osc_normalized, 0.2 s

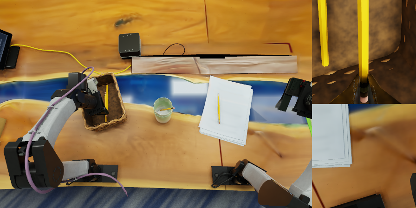R 210 -425 281, 48 -17 -86, -32 -95 1, 87. L 268 272 80, 27 -24 -93, 22 -93 30, 6. Camera 0 -1 851, 37 5 -93, 2 -100 -4

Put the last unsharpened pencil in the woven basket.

[0.000, 0.000, 0.000, 0.000, 0.000, 0.000, -1.00, 0.001, 0.010, -0.045, 0.021, -0.012, -0.009, 1.00]
